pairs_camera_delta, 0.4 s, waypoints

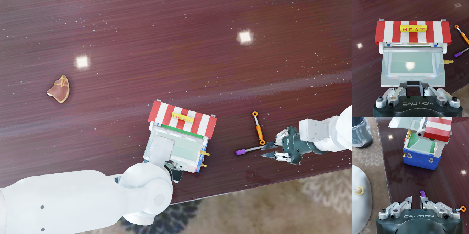R 235 94 1054, -49 24 84, 6 -95 31, 17. L -18 116 1010, 13 -5 99, 96 27 -11, 26. Camera 1148, 0 -36 -93

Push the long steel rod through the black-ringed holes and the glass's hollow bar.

R: position x=+5 y=-18 z=+67 rotation rx=-0.3 ry=+18.4 rz=-21.6 grip=+1 | L: rotation rx=-0.1 ry=+0.1 rz=+0.0 grip=-26
